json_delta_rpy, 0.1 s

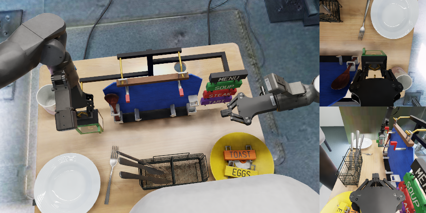R 316 -165 217, -1 95 -32, 100 1 1, 0. L 382 233 185, -27 1 -96, 0 100 1, 32. Camera 96 43 912, 36 -5 -93, -13 -99 0

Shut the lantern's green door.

{"left": {"position": {"x": 0.2, "y": 0.3, "z": -0.4}, "grip": 0.00}}
